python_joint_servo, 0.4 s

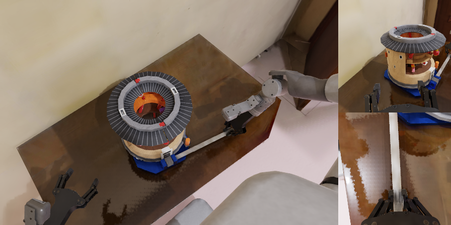R joints 29 82 -75 -84 28 -12 42, 280 -378 36, 13 50 -85, 97 -24 1, 15. L joints -31 77 68 -109 -61 -19 -23, 403 122 247, 48 -86 -17, -87 -49 0, 72. Camera 130 48 901, 37 -31 -88, -65 -76 0
right.servo_j([0.514, 1.426, -1.307, -1.472, 0.490, -0.205, 0.739])
right.gripper.move(0.015)
left.servo_j([-0.546, 1.343, 1.180, -1.898, -1.071, -0.333, -0.399])
left.gripper.move(0.072)

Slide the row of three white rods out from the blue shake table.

right.servo_j([0.510, 1.431, -1.309, -1.455, 0.500, -0.227, 0.750])
right.gripper.move(0.002)
